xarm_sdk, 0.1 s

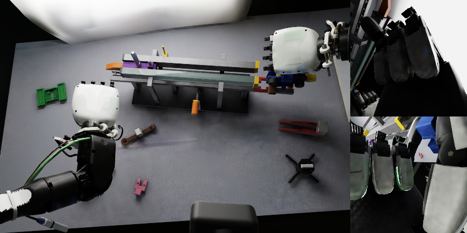R 479 -151 170, -34 0 -94, -6 -100 2, 20, tips 48 96 68, 50 50 73, 23 76 8, 36 74 -7, 49 74 -22. L 344 275 179, 31 -21 -93, 95 11 29, 30, tips 27 -107 64, 26 -52 67, 13 -81 2, 28 -79 -10, 44 -78 -23. Camera 142 22 852, 28 12 -95, 7 -99 -11
right.set_servo_cartesian([479.5, -150.6, 170.1, 179.0, 19.9, -3.7])
right.set_gripper_position(185)
right.move_thumb(48.2, 96.0, 68.0)
right.move_index(50.0, 50.5, 72.7)
right.move_middle(23.2, 75.7, 8.3)
right.move_ring(35.7, 74.4, -7.2)
right.move_little(48.9, 74.5, -22.2)
left.set_servo_cartesian([344.1, 274.6, 178.7, 162.7, 13.7, 92.6])
left.set_gripper_position(260)
left.move_thumb(26.6, -107.1, 64.1)
left.move_index(26.2, -51.7, 66.5)
left.move_middle(12.8, -80.7, 2.5)
left.move_ring(28.3, -79.3, -10.3)
left.move_little(44.1, -78.0, -23.0)

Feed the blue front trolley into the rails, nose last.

right.set_servo_cartesian([479.9, -150.6, 170.2, 179.0, 19.9, -3.8])
right.set_gripper_position(0)
right.move_thumb(48.3, 96.1, 67.9)
right.move_index(50.0, 50.4, 72.7)
left.set_servo_cartesian([344.1, 274.8, 179.0, 162.7, 13.8, 92.8])
left.set_gripper_position(307)
left.move_thumb(26.6, -106.5, 64.0)
left.move_index(26.2, -52.4, 66.3)
left.move_ring(28.4, -79.3, -10.2)
